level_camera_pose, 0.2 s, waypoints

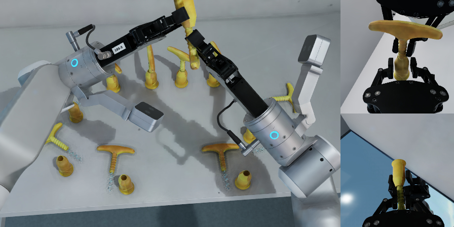R 41 475 411, -68 -51 53, -8 76 64, 12. L 20 456 436, 84 -53 12, 32 66 69, 28. Camera 870, 1 85 52, 100 -1 0
R510619353432449553492576564012 L505614359584447512532566569028

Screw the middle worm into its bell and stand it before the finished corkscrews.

R510619353432448552491576564028 L505614359584447512532565569000
